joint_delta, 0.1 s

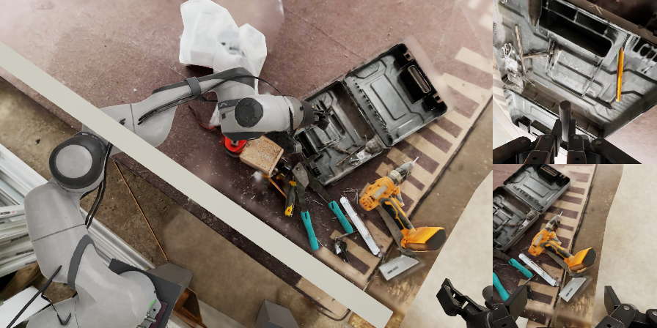R joints -13 -50 -23 -151 -3 128 -31, 349 -462 388, 48 1 -88, 0 -100 -1, 88. L joints -139 -83 105 -102 97 146 128, 689 -80 109, 42 -50 -76, 35 86 -38, 12. Camera 292 2 1257, 16 6 -99, 36 -93 0

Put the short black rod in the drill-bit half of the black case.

R500500500500500500500501 L422437519608415545654488
